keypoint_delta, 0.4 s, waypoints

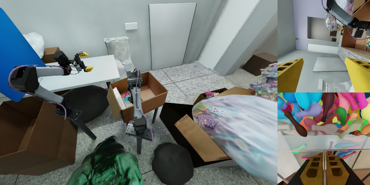R -45 846 621, 3 100 -3, 91 -2 41, 2. L -387 398 695, 99 -6 10, 7 99 -10, 93. Camera 715, 0 74 68, 100 -1 0

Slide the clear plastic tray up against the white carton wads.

R458495477497499505488500502 L500500500500504499500495500
